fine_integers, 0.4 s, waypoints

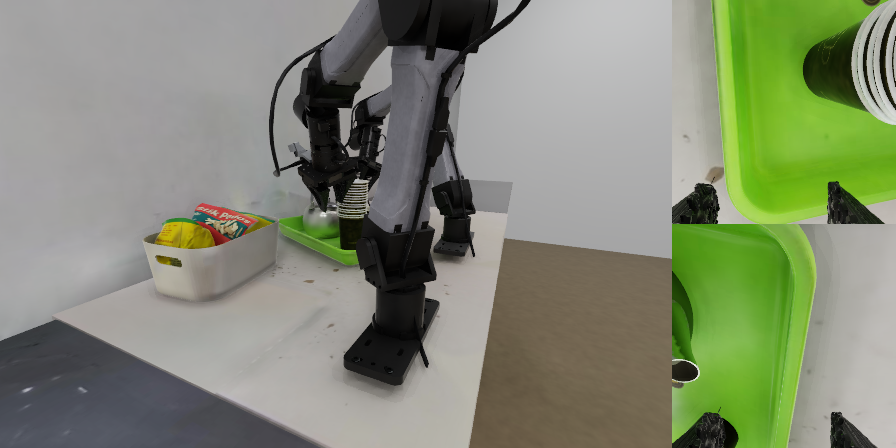R 313 -360 120, 1 36 -93, -35 -87 -34, 41. L 222 12 142, 15 -42 -89, -47 -83 31, 41. Camera -113 624 265, 45 -86 -24, -88 -47 1
31323,-35968,12030,-27353,4982,717,4060,22153,1237,14196,26563,-6188,3502,4087

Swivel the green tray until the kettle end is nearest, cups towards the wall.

31742,-35989,8544,-26573,5436,1681,3970,24764,1131,9042,26256,-5872,2064,4030
